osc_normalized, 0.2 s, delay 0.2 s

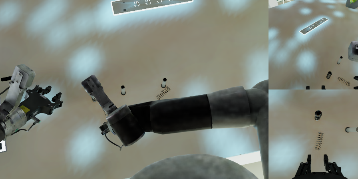R 374 70 60, 31 14 -94, 43 -90 1, 30. L 457 220 165, 55 -53 -64, -69 -72 1, 29. Camera 114 48 1079, 32 -6 -94, -19 -98 0

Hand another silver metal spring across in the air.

[0.028, 0.005, -0.054, 0.003, 0.001, 0.015, 0.11, 0.000, -0.001, 0.003, 0.000, 0.000, 0.000, 0.16]
